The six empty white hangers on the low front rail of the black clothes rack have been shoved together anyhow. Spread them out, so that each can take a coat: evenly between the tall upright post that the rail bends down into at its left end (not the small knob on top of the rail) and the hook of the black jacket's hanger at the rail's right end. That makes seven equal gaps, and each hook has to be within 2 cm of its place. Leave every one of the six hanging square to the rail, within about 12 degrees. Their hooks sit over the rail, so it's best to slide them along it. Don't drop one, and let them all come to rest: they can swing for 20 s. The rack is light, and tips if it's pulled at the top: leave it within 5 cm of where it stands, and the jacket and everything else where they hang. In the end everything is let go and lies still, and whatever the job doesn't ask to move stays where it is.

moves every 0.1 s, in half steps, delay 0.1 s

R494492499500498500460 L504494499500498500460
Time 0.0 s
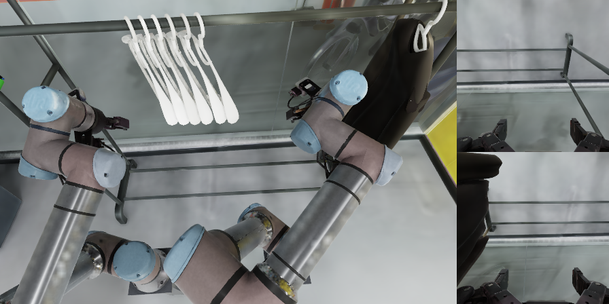C557 R562671391497588547400499495088 L403667380498587549400500497087

R487484496502498500460 L508486499500498500460
R453444488504492499460 L526450500502492500460
R424406481506488501490 L542416499506488501490
R388362476510482500460 L567372499508480501460
R363330473513480502460 L585338498510474500462
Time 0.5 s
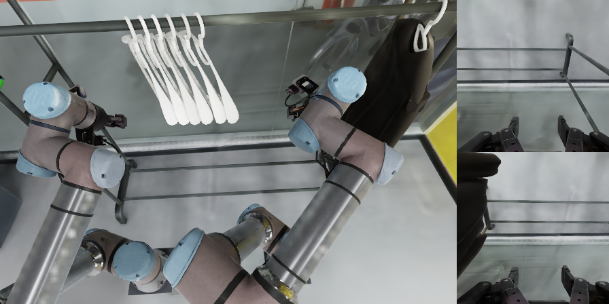C557 R557666390496588548400499492056 L405663380497587550400500494052

R347310473513476502472 L599312499513470502473
R337298475514476502473 L608296502513468502473
R332294480513474502480 L612286505515466504486
R329292485514474502493 L613280507515466504500
R327292487515474504500 L615280511515466504500
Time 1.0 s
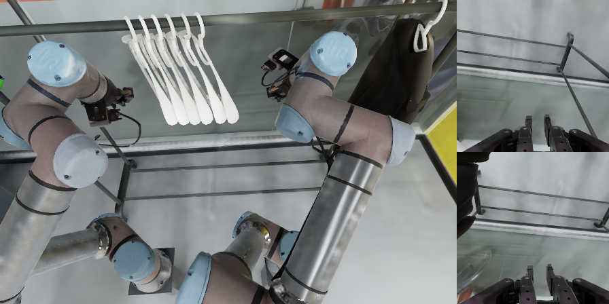C557 R535638387489584553402500481021 L420635380488584553402500479019

R326292489515474504500 L615282511515466504500
R324294492513474504500 L616298513515466504500
R324296492513472504500 L614312513515466506500
R331316494513474504500 L606350512513470506500
R339336495513474506500 L595384512511472504500
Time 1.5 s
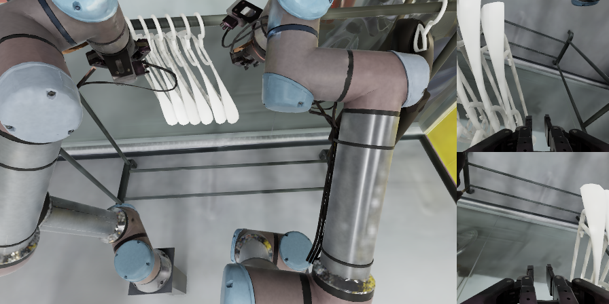C557 R509607386480580556406500467021 L437603382477580556408500462019

R373382495509480505500 L573426510509480505500
R406420496507486503500 L552456507507484503500
R440454496505492503500 L533478504504490501500
R467476498 L519490503502494502500
R484488499 L511496502
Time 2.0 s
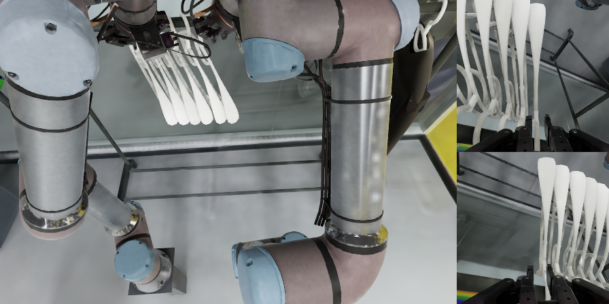C557 R491590385473577558409500458021 L447592383469577556412500452019

R492494499 L504498501
R496496499
hold
hold
hold
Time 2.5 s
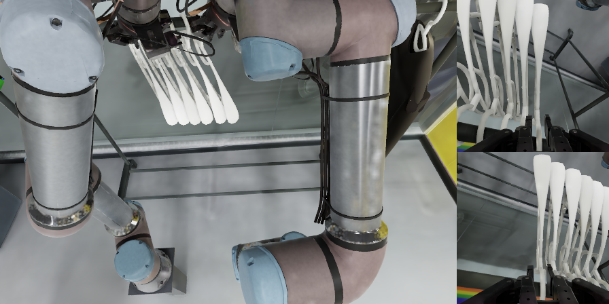C557 R490589385472577558409500458021 L448591383468577556413499451019

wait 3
R496514501 L496512501
R490528502 L492524499500502500500
R482578503 L490568502
R478622504 L490610504
R481644505 L491630506
R487652506 L493638505
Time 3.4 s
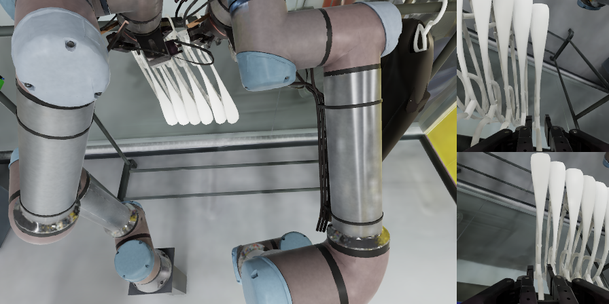C557 R488596386473576558409500458021 L448598384469577556412500452019

R492618503 L493608505
R496584503 L494576503
R498550500500498500480 L496546503500500500480
R498528500500498500480 L498524500500500500480
R500514498500498500480 L498514500500500500480
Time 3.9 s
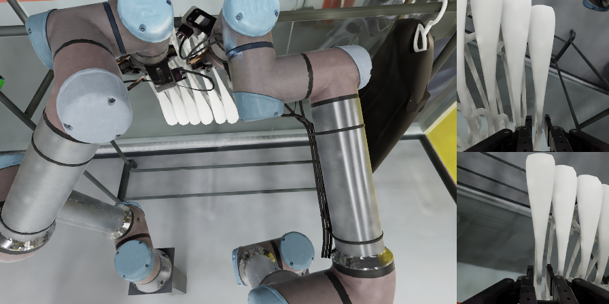C557 R486612386472576558409500458021 L447612384469577556412500452019

R500508500 L498508500
R500496500500500500491 L498496500500500500491
R500486500500500498492 L500486498500500500492
R500486500500500498492 L500484498500500500492
R500486500500500498492 L500486500
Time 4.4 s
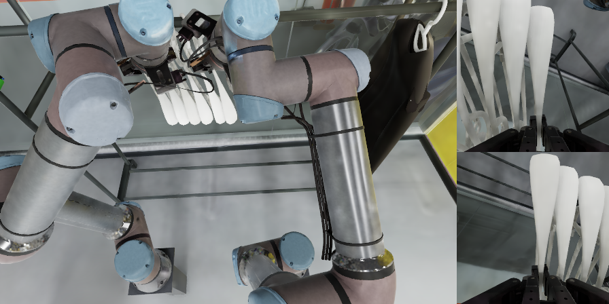C557 R486612386472576558410500457008 L447613384469576556412500452008

R500492498 L500490500
R500494498 L500494500
L500494500
L500496500
L502496500
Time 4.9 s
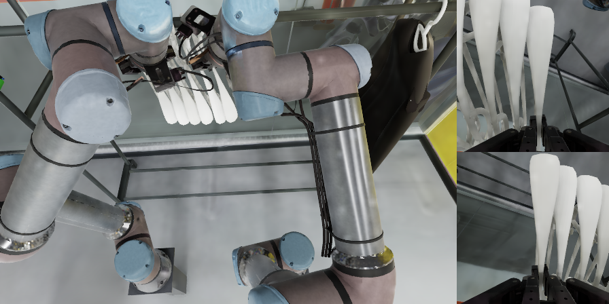C557 R486611386473577558410501457008 L447612384469576556412500452008

hold
R506500501 L496498501
R514502502 L488500500
R551502503 L457500499
R586500504 L426502496
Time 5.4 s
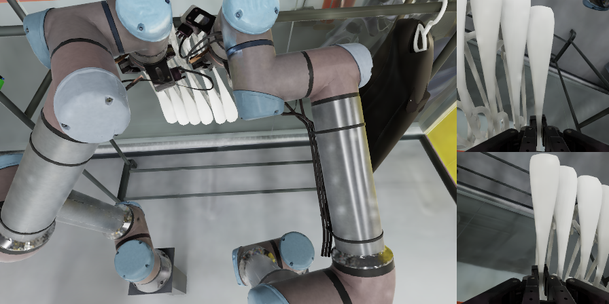C557 R487611386473577558410501457008 L446611384469576557412500452008

R633502506500504502492 L387502493500506500492
R670500508500506502492 L354504490500510500492
R694500507500512502492 L339504487500518500492
R708500507500518500492 L333504484500522500492
R712498506500524500492 L341504483498528500492
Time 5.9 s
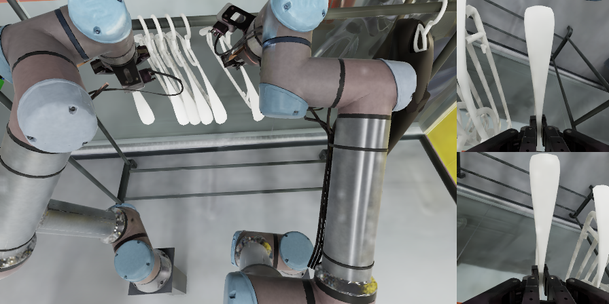C557 R507611388474577558409500459008 L430611384471576558411500455008

R714498504500530500492 L349504483500530500492
R714496504502534500492 L357502484500532500492
R714496504502538500492 L363502485500532500492
R714496506502538500492 L368502486502532500492
R716496506502538500492 L370502488502532502492
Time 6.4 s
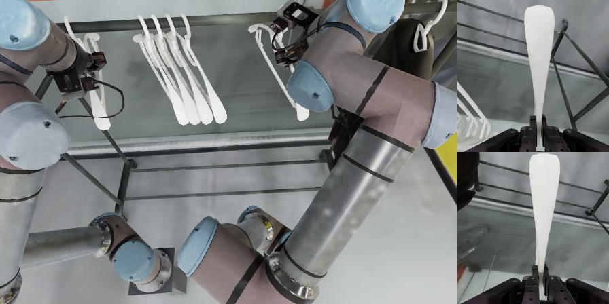C557 R536611389482577561404500472008 L409611382479577560405500468008

R718498507502534500492 L366500488502532502492
R720498507500532502492 L362500489502532502492
R704500508500524502492 L356500490502530502492
R688500506500518500492 L353500493502530502492
R643504504500512500492 L357502492502524502492
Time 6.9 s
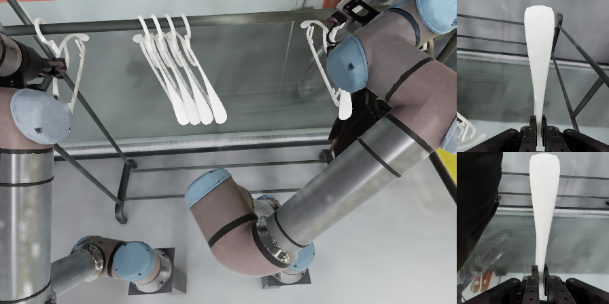C557 R571610390494577564400500491008 L387612380490577563401500485008

R604508503500506500492 L361500491502520502492
R563512501 L391504492502512500492
R535512500 L418508494502508500492
R518510501 L449510497
R510508500 L471512499
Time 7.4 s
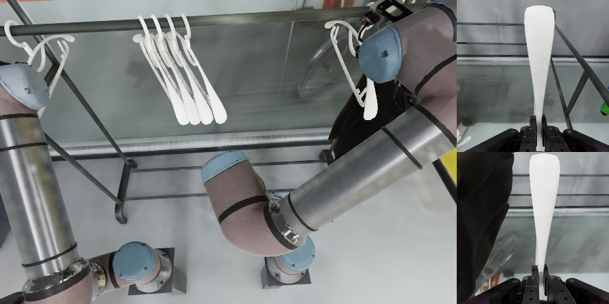C557 R586611391496577564400500494008 L369612379496577564400500494008

R506506501 L486508498
R504504499 L494508499
R504504499 L496506501
R504504499 L498506500
R504504499 L498506500
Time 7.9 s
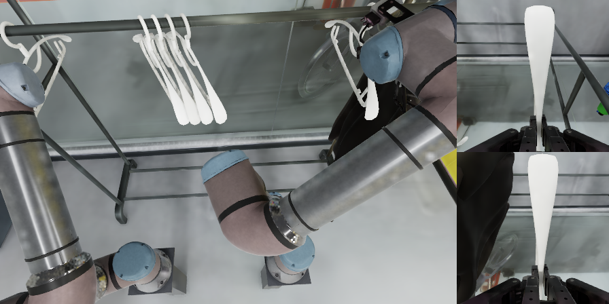C557 R587612391496577564400500494008 L366613379496577564400500495008

R504504499 L500506500
R504504499 L500506500
R504504499 L500504500
R504504499 L500504498
R502504500
R502504500
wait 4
R500500498500500500520 L502500498500500500520
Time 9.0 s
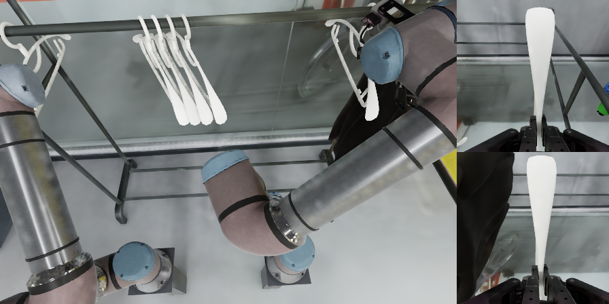C557 R587612391496577564400500494008 L366613379497576564400500495008

R500500498500500500520 L502500498500500500520
R501478492500500500520 L501478492500500500520
R500458488500500500520 L502456487500500500520
R499436482502500500513 L503434481500500500509
R499422480 L505420479
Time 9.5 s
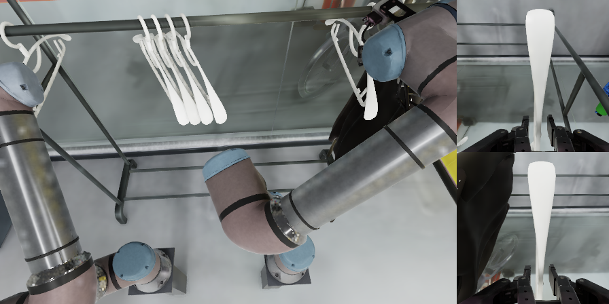C557 R587610390496577564400500494028 L366612378497577564400500495028

R477436482502498500500 L526434483500500500491
R453454486500496500500 L547452490500500500491
R401474489500490500500 L599470497500500500491
R356486490500484500500 L642482502
R310494490500480500500 L680488506
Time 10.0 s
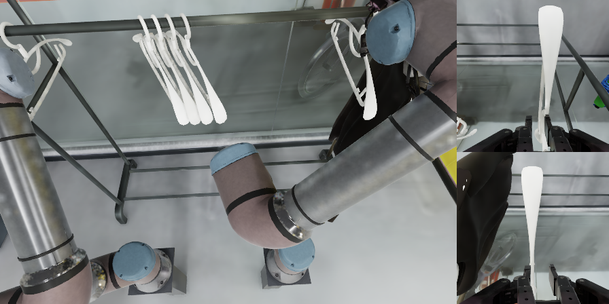C557 R582602387495577564400500493028 L372604376497577564400500495019

R279498487500476500500 L704494508
R260500486500474500500 L714496508
R250500486502474500500 L721494509
R246500485502472500500 L725494508
R242498485502472500500 L729492510
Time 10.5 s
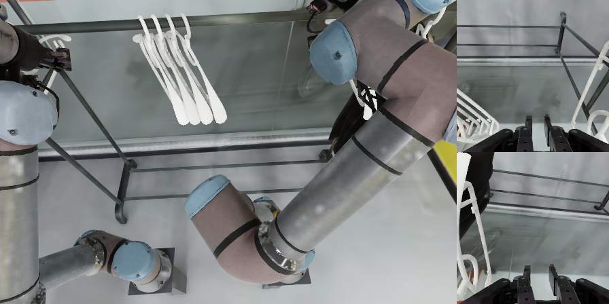C557 R550602386487577562402499481028 L402604378497578562400500495019

R242498485502472500500 L712488508
R240498486502472500500 L696488507
R240498488502472502500 L651490505
R238498488502474502500 L610492503
R259498489502476502500 L567494501
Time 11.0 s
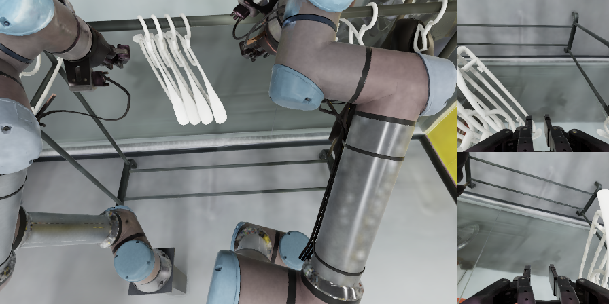C557 R512602385479577560406500466028 L432603379496577563400500495019

R279498489502478502500 L536496500
R332496488502482502500 L518496501
R379496490502488502500 L508496501
R426496492502492502500 L504496499
R459496495 L502496500
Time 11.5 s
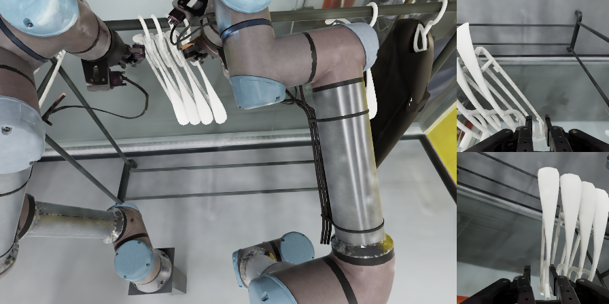C557 R483603384472577557410500457028 L439603379496577564400500495019

R479496497
R489496498
R494496499
R498496498
hold
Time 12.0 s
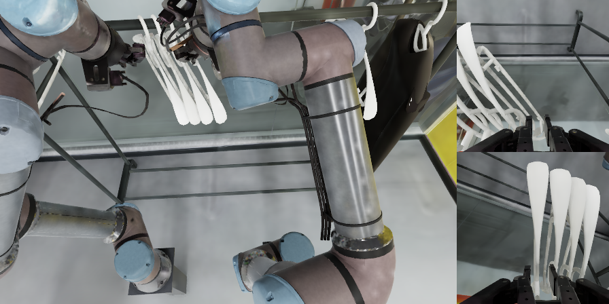C557 R479602383471577557410500456028 L439602379497577564400500495019

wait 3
R502514502
R505526505500502500500
R502554512
R499578516
R496572515
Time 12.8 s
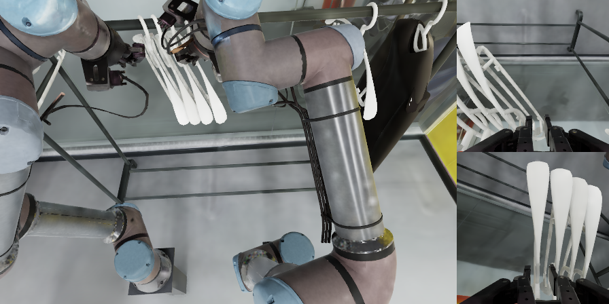C557 R479605384471576558410500456028 L439602379497577564400500495019

R496558513
R497538509500502498472
R499522504500502498472
R498514502500500498472
R500508500
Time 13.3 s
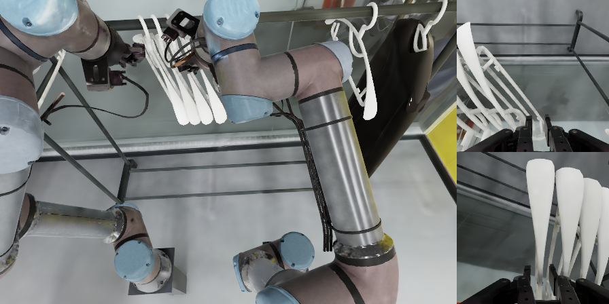C557 R479612386472576558410500456028 L439602379497577564400500495019

R500496500500500500483
R500486500498500500493
R500486500498500500493
R500486500498500500493
R500492500
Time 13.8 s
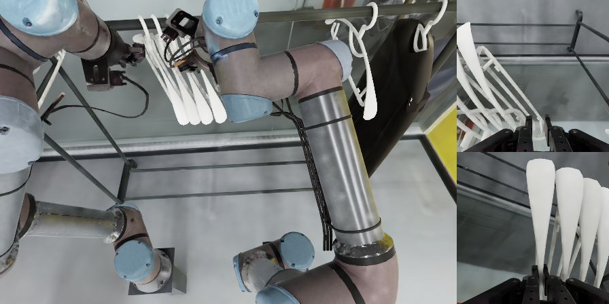C557 R479612386472577558410500456008 L439602379497577564400500495019

R500496502
hold
R506498501
R513498502
R545498502
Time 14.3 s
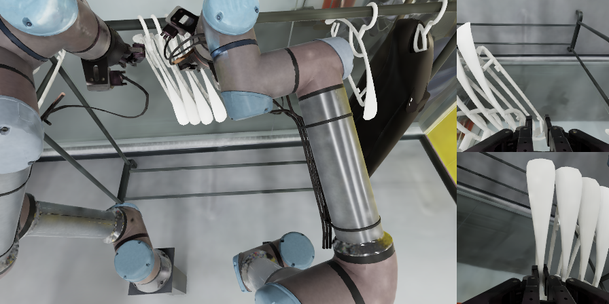C557 R479611386472577557410500456008 L439602379497577564400500495019

R576498503
R616498504502508500493
R649500505500514500493
R669500504500526500493
R679500502500534500493
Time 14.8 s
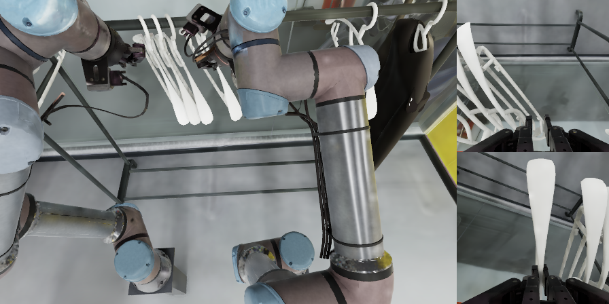C557 R492611387474577558409500459008 L439602379497577564400500495019

R681500500500542500493
R681500500500548500493
R683500501500548500493
R683500503500548500493
R671502503500538500493
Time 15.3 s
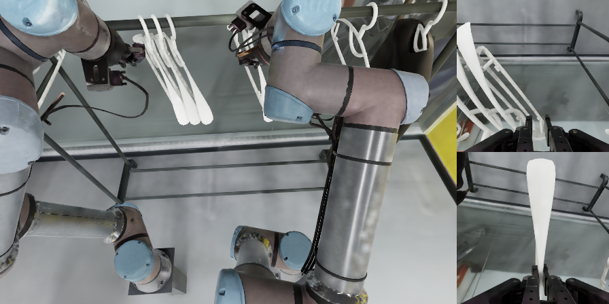C557 R519610387486577563402500479008 L439602379497577564400500495019

R657502504500530500493
R620506502500520500493
R587510501500512500493
R553510499502506500493
R528512499
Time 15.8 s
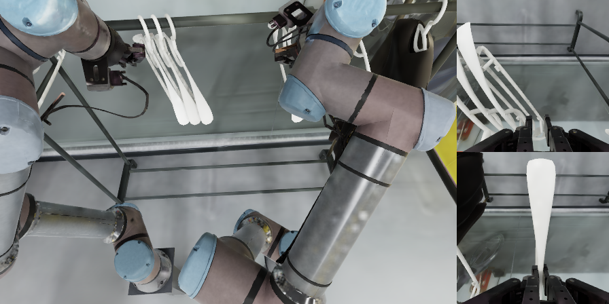C557 R541611388496577564400500494008 L439602379497577564400500495019

R514510500
R506508499
R502506500
hold
hold
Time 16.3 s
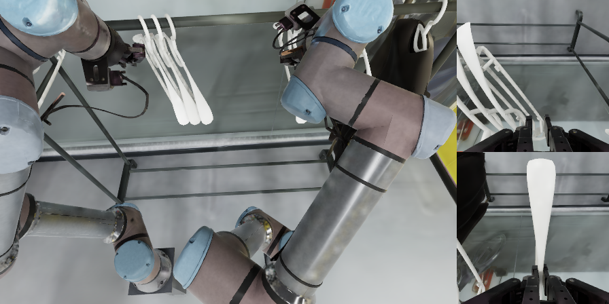C557 R543612388496576564400500494008 L439602379497577564400500495019

hold
hold
R502502500498500500521 L504500499500498500500
R502502500498500500521 L506500501500494500500
R501480494498500500521 L525500502500482500500
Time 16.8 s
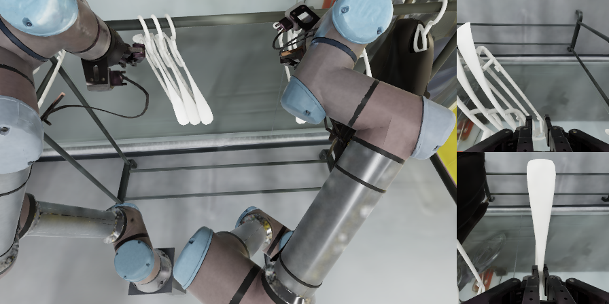C557 R543612388496576565400500494008 L439602379497577564400500494019

R502458487498500500521 L543500505500470500500
R501436484500500500513 L568500507500454502500
R499424480 L587498510502440502500
R485438482500500500492 L591498513502438502500
R469456487500500500492 L589498513502438502500
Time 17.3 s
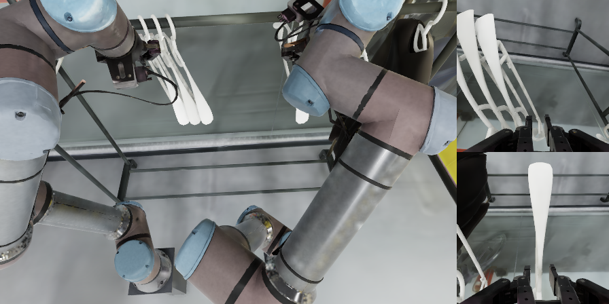C557 R543606386496577564400500494029 L446602380485577562403500477019

R435476489500500500492 L571498512502452500500
R405488490 L552500509502466500500
R377494491 L532500507500478500500
R357496492 L519500503500488500500
R357500494 L510502500500494500500
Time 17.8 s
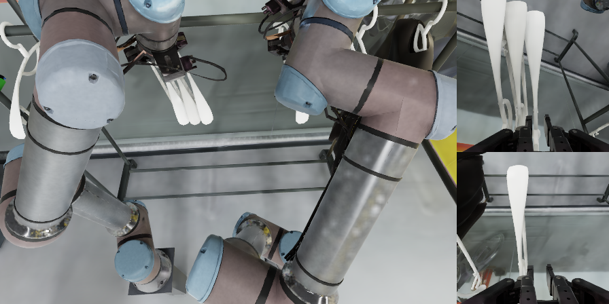C557 R533602384496577564400500494020 L456602382471577558411500455019

R363498495 L506502499
R394498496 L504502499
R422498497
R453498496
R473498498
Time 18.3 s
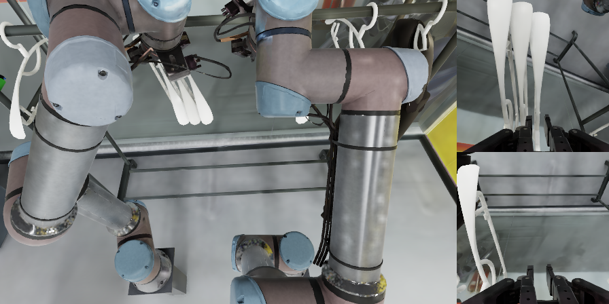C557 R515602383496577564400500494020 L457602382470576557412500453019

R486498498
R494498499
R496498501
hold
hold
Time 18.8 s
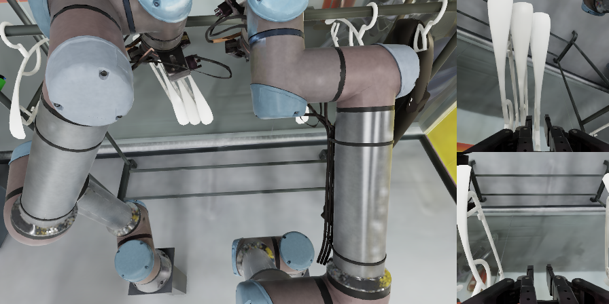C557 R513602383496577564400500494020 L457602382470577557412500453019

hold
hold
hold
L498512502500502500510
L497524505500504500510
L492552512500504500510
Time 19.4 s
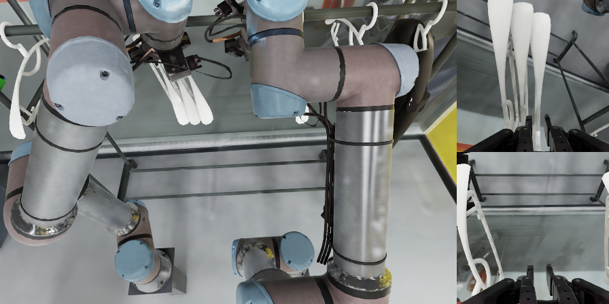C557 R512602383496577564400500494020 L457603382470577557411500454019

L489576518500502500510
L489570518
L491556516
L493536509500500500470
L497520507500500500470
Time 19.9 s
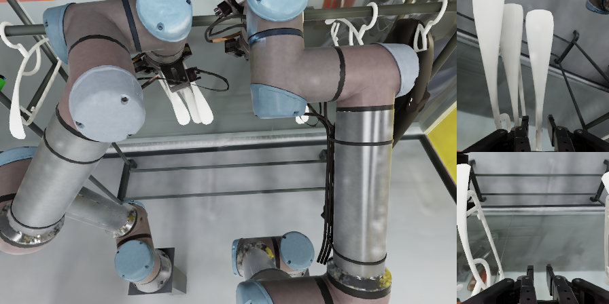C557 R513602383496577564400500495020 L456611384471577557411500455029

L498510502500500500470
L498506502
L498494500500500500485
L498484500500500500491
L500484500500500500492
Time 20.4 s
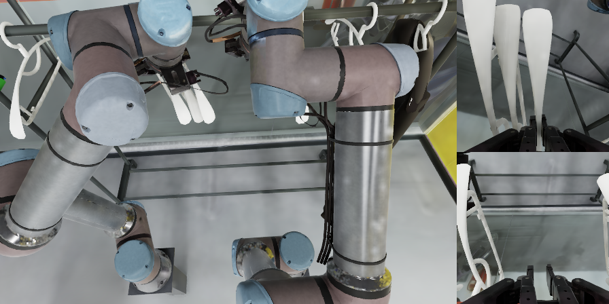C557 R513602383496577564400500494020 L455613384471577557411500455008

L500484500500500500492
L500490500
L500494500
L500496500
L496498501
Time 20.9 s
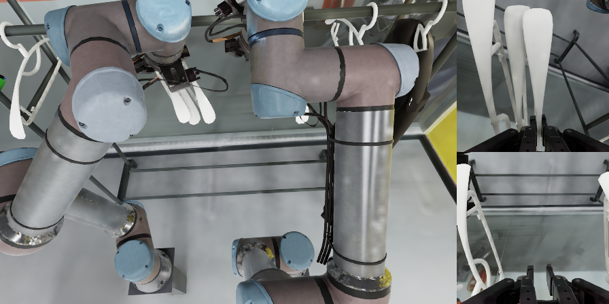C557 R513602383496577564400500494020 L455611384471577557411500455008

L490498500
L465498498500502500492
L440498496
L409500491500514500492
L385502489500524500492
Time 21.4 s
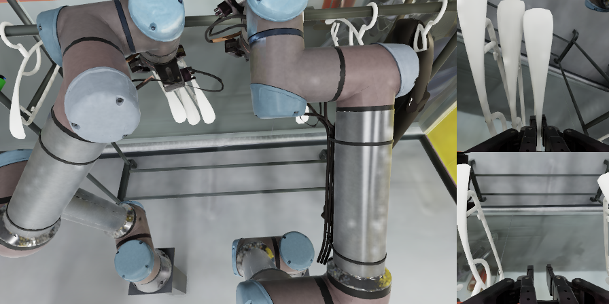C557 R513602383496577564400500494020 L452611384471577557411500455008

L372502487500534500492
L366502486502542500492
L368502486502546500492
L372502485502548500492
L378502488502544500492
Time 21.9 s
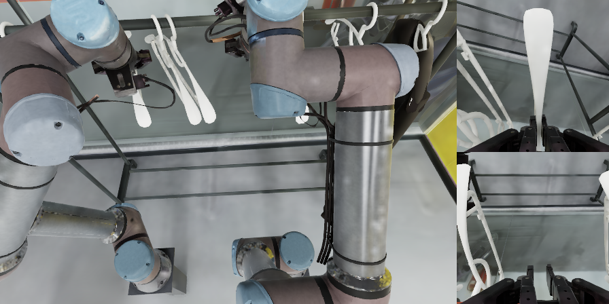C557 R513602383496577564400500494020 L433611382482577561404500471008

L383502490502540500492
L393502492502532500492
L399502493502526502492
L422504495502518502492
L442508496502512502492
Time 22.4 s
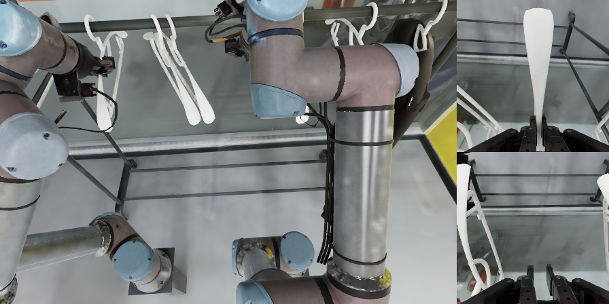C557 R513602383496577564400500494020 L416612381494577564400500490008

L463510496500508500492
L479512497
L489510498
L496508499
L498504500
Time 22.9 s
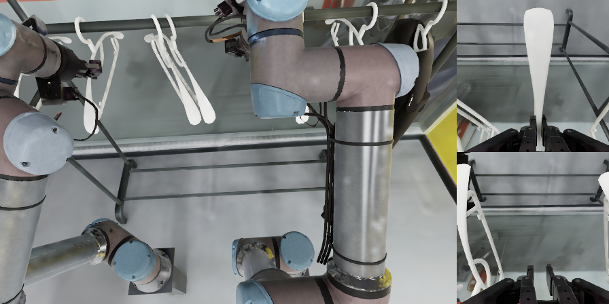C557 R513602383496577564400500494020 L411613381497577564400500495008

hold
hold
hold
R494500499 L500502500500500500520
R488500500500496500500 L500500500500500500520
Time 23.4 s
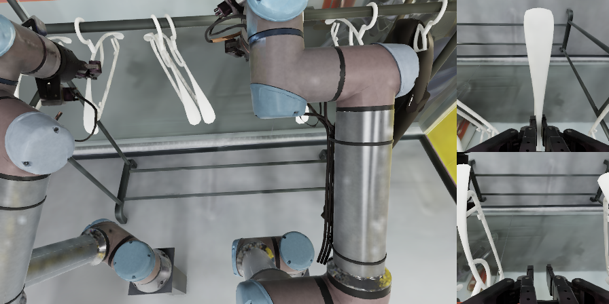C557 R513602383496577564400500494020 L410613381497577564400500495008

R457500499500488500500 L501480494500500500520
R429500498500480500500 L500458488500500500520
R386500497500468500500 L501436482500500500509
R353500497500460500500 L503422479
R329502497500454500500 L517434483502498500491
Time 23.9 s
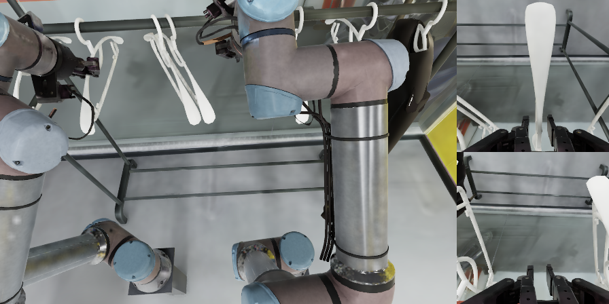C557 R505602383492577563401500487020 L411609379497577564400500495028

R315502497500450500500 L531450489502498500491
R323502496500452500500 L560466496502498500491
R335500498500454500500 L585476502
R374500497500466500500 L600480505
R409500499500474500500 L607482506
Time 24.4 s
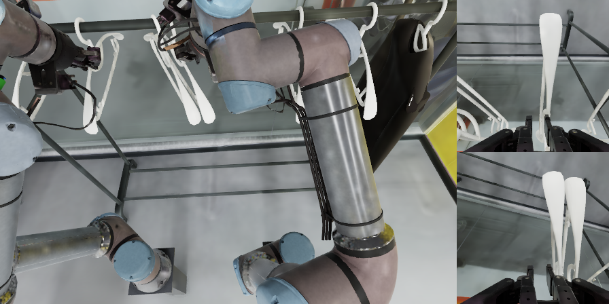C557 R479602383477577559407500464020 L417603378497577564400500494019

R443500500500484500500 L586486506
R467500499500492500500 L565490503
R482500501 L541492501
R492498499 L524494500
R496498501 L512496500
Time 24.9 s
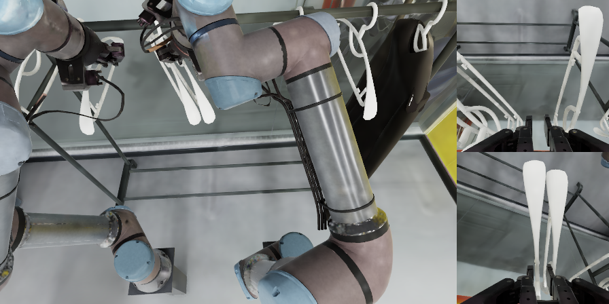C557 R470602382472577557410500456020 L429601379496577564400500494019

L506496501
L502496502
hold
hold
hold
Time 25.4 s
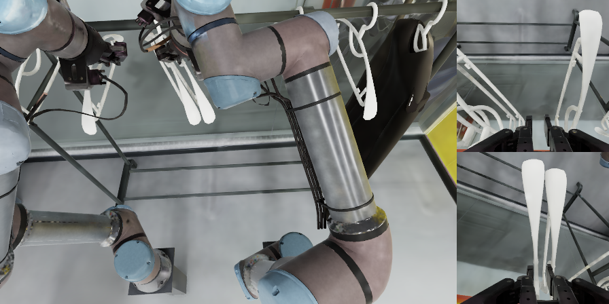C557 R470602383472577557410500456020 L430601379496577564400500494019

hold
hold
hold
hold
hold
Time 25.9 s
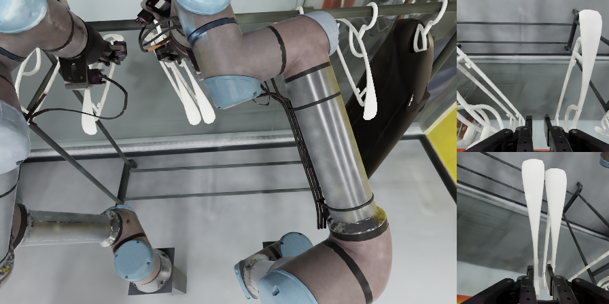C557 R470602383472577557410500456020 L430600379497576564400500494019

hold
hold
hold
hold
hold
